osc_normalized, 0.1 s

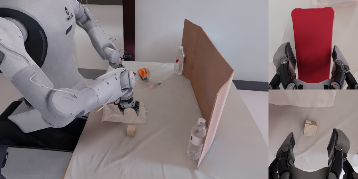R 382 3 123, 11 23 -97, 98 14 15, 74. L 278 433 83, 30 41 -86, 81 -58 1, 84. Camera 507 -775 827, -11 81 -57, 99 14 0

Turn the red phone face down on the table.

[0.010, -0.035, -0.040, -0.045, 0.061, -0.088, -0.18, -0.019, 0.063, -0.066, -0.015, 0.020, 0.192, 0.31]
